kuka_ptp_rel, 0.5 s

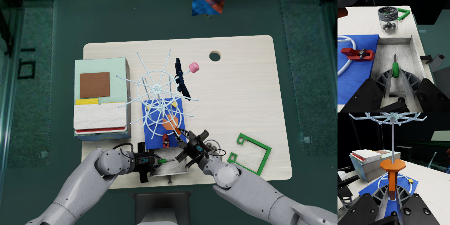R joints -87 -49 25 -77 31 -27 -8, 333 -74 117, 72 59 -35, 64 -77 2, 10. L joints 90 -68 -48 -70 18 -1 -41, 234 -5 22, 6 -67 -74, -100 -6 -2, 19. Camera 149 -38 1163, 23 -1 -97, -5 -100 0

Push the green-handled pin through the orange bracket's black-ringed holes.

R: GRIP(0.0)
L: PTP_REL {A1 -0.02, A2 0.07, A3 0.03, A4 -0.31, A5 0.00, A6 0.43, A7 -0.09}
L: GRIP(0.0)
